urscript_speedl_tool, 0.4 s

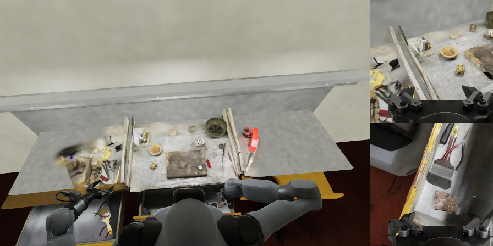R 254 1322 354, -1 100 3, -39 -3 92, 90. L -466 1000 370, 26 60 76, 94 1 -34, 90. Camera 1258, -2 78 63, 100 2 0

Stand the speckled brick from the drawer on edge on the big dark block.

speedl(in_tool([0.015, 0.017, 0.145, -0.03, -0.02, -0.02]), a=5) # right
rq_move(0) # right
speedl(in_tool([0.000, 0.000, 0.000, 0.00, 0.00, 0.00]), a=5) # left
rq_move(0) # left
